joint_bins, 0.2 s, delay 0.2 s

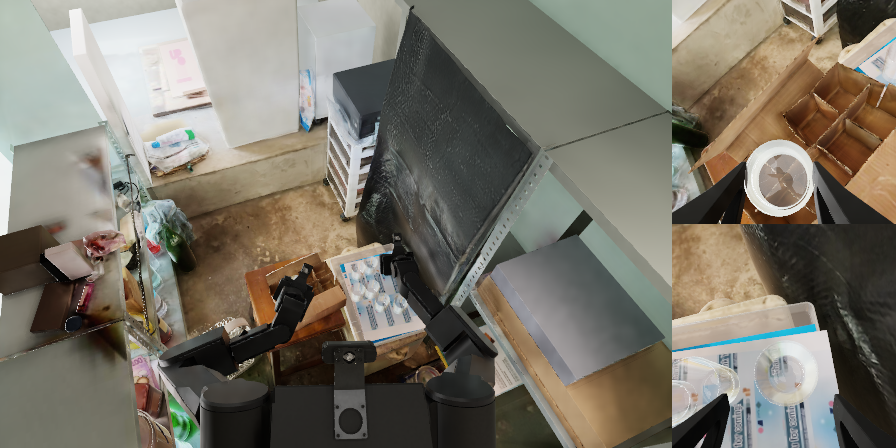R joints -33 22 46 -69 -42 -24 41, 571 -199 19, 64 5 -77, 8 -100 0, 67. L joints 31 -32 -66 114 9 44 -71, 425 124 154, 76 -3 -65, -30 -90 -31, 42. Camera -110 39 1289, 55 -3 -84, -3 -100 2

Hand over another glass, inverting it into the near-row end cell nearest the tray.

126 125 128 138 127 133 123 173 126 132 124 124 121 129 127 81
